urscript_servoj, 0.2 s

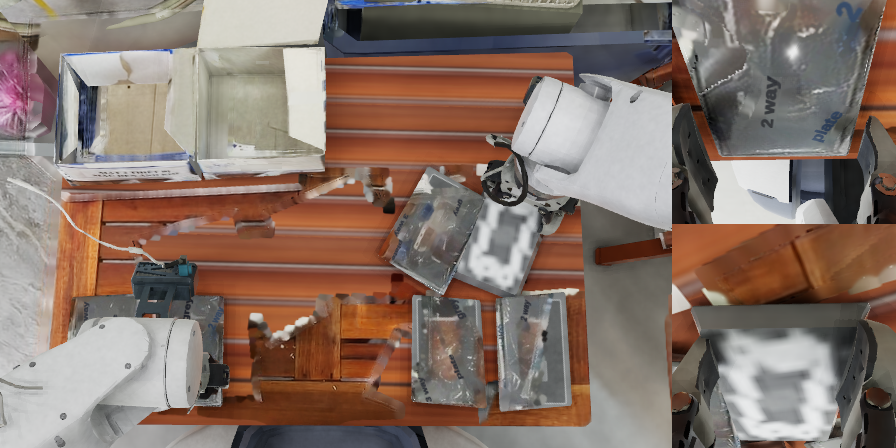R joints -1 -73 -55 -71 80 37 21, 437 -174 11, 0 0 -100, -34 -94 0, 71. L joints 93 -48 -44 -115 48 51 -74, 200 205 17, -1 0 -100, 7 -100 0, 86. Camera 166 31 988, 23 2 -97, 7 -100 0
servoj([-0.0250, -1.2700, -0.9641, -1.2350, 1.3969, 0.6429, 0.3626]) # right
rq_move(113) # right
servoj([1.6311, -0.8433, -0.7627, -2.0120, 0.8397, 0.8868, -1.2841]) # left
rq_move(82) # left

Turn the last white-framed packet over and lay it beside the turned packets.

servoj([0.0379, -1.2435, -0.9581, -1.3018, 1.4043, 0.6617, 0.3590]) # right
rq_move(196) # right
servoj([1.6207, -0.8112, -0.7755, -2.0733, 0.8393, 0.9106, -1.3246]) # left
rq_move(45) # left
